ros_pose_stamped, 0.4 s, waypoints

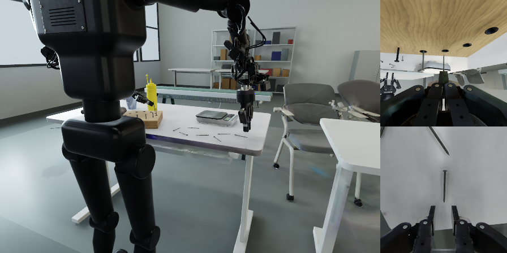R 327 -457 44, -1 -12 -99, 99 -11 1, 25. L 371 56 97, 48 -69 -55, 82 57 1, 1. Camera -575 -596 339, 87 39 -31, 41 -91 0
right_pose: {position: {x: 0.3268, y: -0.4575, z: 0.0445}, orientation: {x: 0.743, y: 0.667, z: -0.043, w: 0.043}}
right_gripper: {position: 0.0253}
left_pose: {position: {x: 0.3706, y: 0.0558, z: 0.0968}, orientation: {x: 0.408, y: 0.779, z: -0.218, w: 0.423}}
left_gripper: {position: 0.0015}

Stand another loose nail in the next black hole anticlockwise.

right_pose: {position: {x: 0.3257, y: -0.4569, z: 0.0327}, orientation: {x: 0.743, y: 0.667, z: -0.043, w: 0.042}}
right_gripper: {position: 0.0257}
left_pose: {position: {x: 0.3709, y: 0.0560, z: 0.0923}, orientation: {x: 0.408, y: 0.779, z: -0.218, w: 0.422}}
left_gripper: {position: 0.0000}
